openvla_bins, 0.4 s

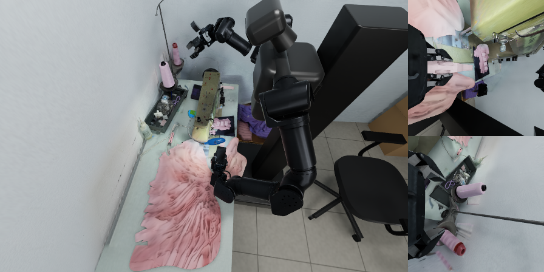R -112 -555 1165, -79 48 37, -25 -81 52, 107. L 97 112 1012, 17 -41 90, 98 17 -11, 32. Camera 955, 0 -54 -84

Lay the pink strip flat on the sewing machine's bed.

128 128 128 128 128 128 255 112 127 135 128 106 93 33
